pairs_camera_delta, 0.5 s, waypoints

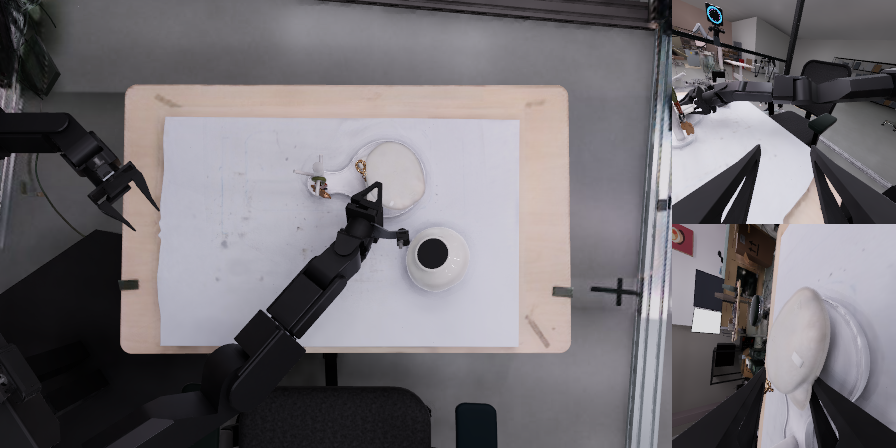R 89 -65 1459, 40 -77 50, 9 58 81, 44. L -367 -15 1310, 68 74 0, -72 66 -22, 54. Camera 1515, 0 -5 -100

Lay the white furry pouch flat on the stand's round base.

R: position x=-10 y=+22 z=+7 rotation rx=+0.8 ry=+1.1 rz=-0.8 grip=+1 | L: position x=+0 y=+0 z=+0 grip=+1
